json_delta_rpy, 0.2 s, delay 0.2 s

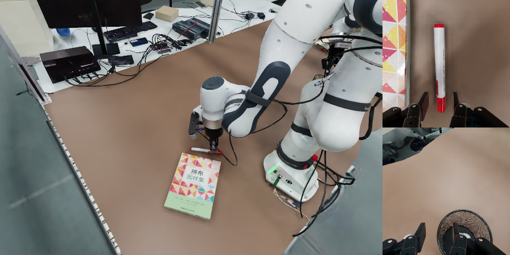R 162 -157 123, -47 44 -76, 69 73 -1, 42. L 239 693 36, -13 -13 -98, 70 -72 0, 37. Camera -54 1148 773, 46 -46 -76, -64 -77 8

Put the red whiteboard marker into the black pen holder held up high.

{"right": {"position": {"x": -0.9, "y": 1.0, "z": -7.9}}, "left": {"position": {"x": 0.1, "y": -0.3, "z": -3.8}, "grip": 0.44}}
